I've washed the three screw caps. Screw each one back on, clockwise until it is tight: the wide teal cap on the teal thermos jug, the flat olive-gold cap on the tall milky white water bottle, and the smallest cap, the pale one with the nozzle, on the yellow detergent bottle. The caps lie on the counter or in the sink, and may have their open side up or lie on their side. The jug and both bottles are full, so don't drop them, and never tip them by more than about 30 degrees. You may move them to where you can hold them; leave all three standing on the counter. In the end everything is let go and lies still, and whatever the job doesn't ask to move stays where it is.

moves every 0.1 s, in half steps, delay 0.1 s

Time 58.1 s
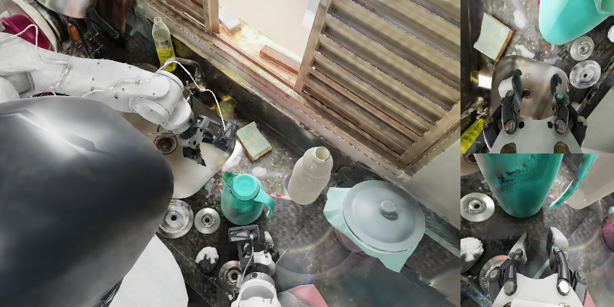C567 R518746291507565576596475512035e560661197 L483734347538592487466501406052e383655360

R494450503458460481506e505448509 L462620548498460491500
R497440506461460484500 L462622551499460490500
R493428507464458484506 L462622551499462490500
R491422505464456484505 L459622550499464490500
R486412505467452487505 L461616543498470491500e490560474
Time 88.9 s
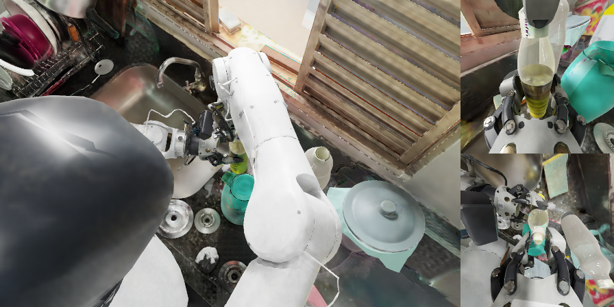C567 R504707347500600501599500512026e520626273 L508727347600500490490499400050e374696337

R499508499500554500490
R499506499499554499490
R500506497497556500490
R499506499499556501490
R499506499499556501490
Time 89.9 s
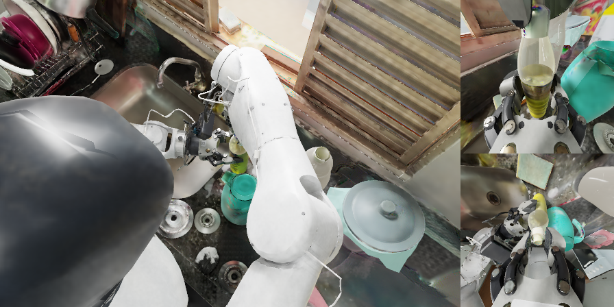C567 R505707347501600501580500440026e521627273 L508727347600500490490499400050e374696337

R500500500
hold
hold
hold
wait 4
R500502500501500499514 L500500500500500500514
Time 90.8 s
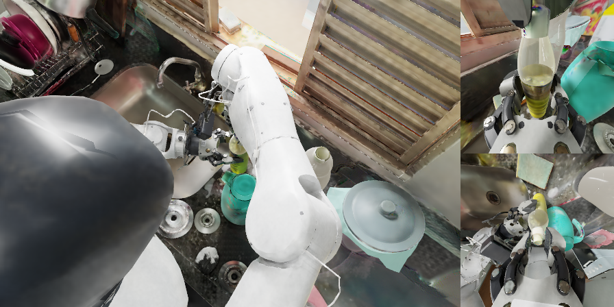C567 R505707347501600500580499441026e521627273 L508727347600500490490499400050e374696337

R500500500501500499513 L500500500500500500508
R499500499500500500511 L500500500500500500506
hold
hold
hold
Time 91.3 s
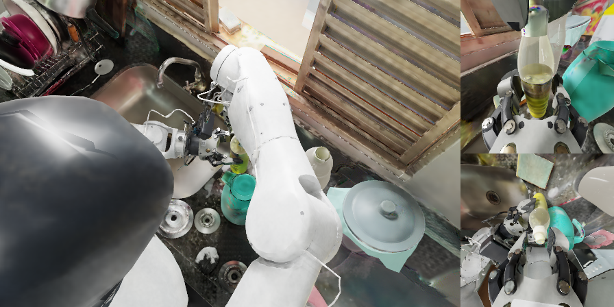C567 R504708347501600500581499441038e521627273 L508727347600500490490499400058e374696337

hold
R501496501500500500507 L500500500500500500508
R500492500500500500508 L500500500500500500508
R501472499501500499505 L497500500500500500510
R500456497 L494500500500500500506
R504440480504494499500 L480500502
R508436461507490496500e518428448 L467496503
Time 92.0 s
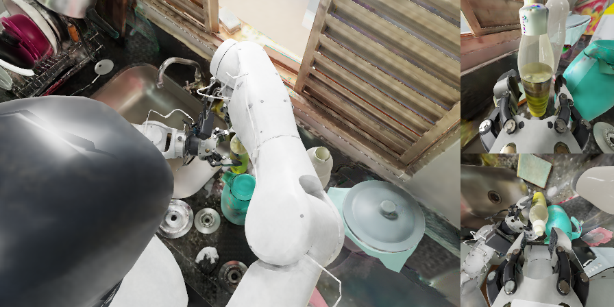C567 R505700345501600501581500442045e523621267 L506727348600500490490500400069e372694337

R513438431513484494500e541414417 L447494505
R521446410518478490500 L435490505500498503500
R519448399519476491500 L422484506500496508500
R514450396517474492500 L416474506500494508500
R513452402516476491500e530448375 L416472506501494510500
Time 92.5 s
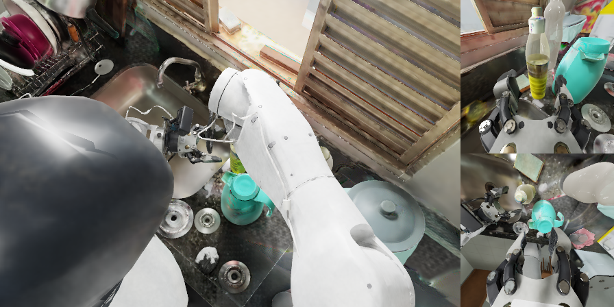C567 R509688327506599514589501455045e533607248 L492724350600503493493499400069e361687338

R513454407516478491500e517454376 L422472503501494510500
R515466430512484492500 L442478501501496507500
R511478452509488495500 L460486498500498506500
R505492476504494496500 L482494498
R503498492e494490487 L496496498e493500493
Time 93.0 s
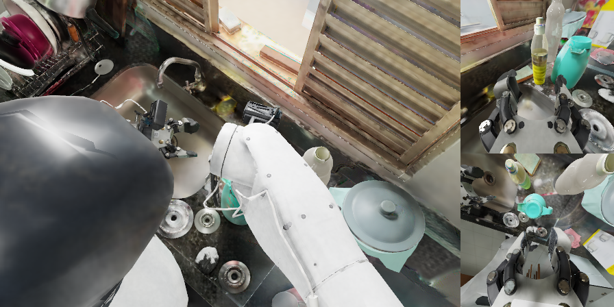C567 R511680310508596526595500469045e538599225 L477720351599510497497499400069e349671338

Re492492497 Le496506493
hold
hold
hold
hold
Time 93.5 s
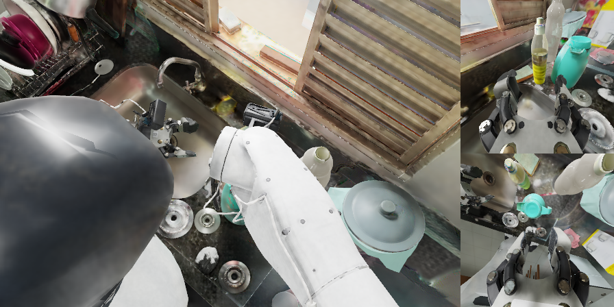C567 R511680309509596526595500469045e538598224 L477719351599510497497499400069e349671337

hold
hold
hold
hold
hold
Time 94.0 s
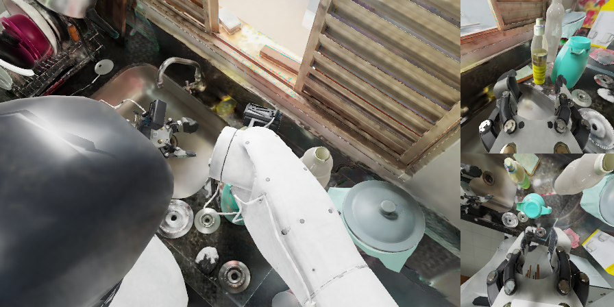C567 R511680309509596526595500469045e537598224 L477719351599510497497499400069e349671337

hold
hold
hold
hold
hold
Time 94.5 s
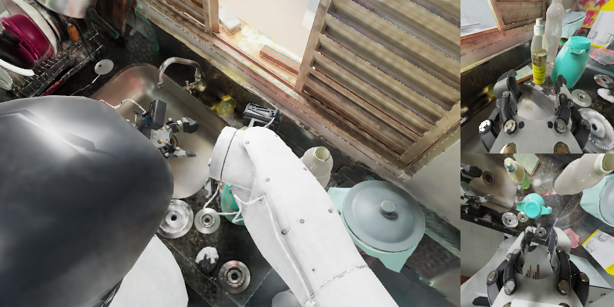C567 R511680309509596526595500469045e537598224 L477719351599510497497499400069e349671337

done
